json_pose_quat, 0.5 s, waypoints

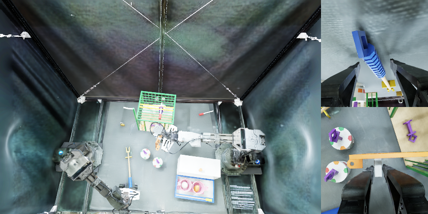R 82 -18 165, 18 42 -89, 92 -38 1, 12. L -162 171 21, 42 -4 -91, 7 100 -1, 50. Camera -216 10 1234, 44 -1 -90, 1 -100 2
{"right": {"position": [0.082, -0.018, 0.165], "rotation": [0.127, -0.808, -0.540, -0.199], "gripper": 0.012}, "left": {"position": [-0.162, 0.171, 0.021], "rotation": [0.216, 0.034, 0.976, -0.013], "gripper": 0.050}}

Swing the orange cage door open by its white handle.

{"right": {"position": [0.091, -0.068, 0.166], "rotation": [0.192, -0.618, -0.747, -0.151], "gripper": 0.010}, "left": {"rotation": [0.217, 0.035, 0.976, -0.013]}}
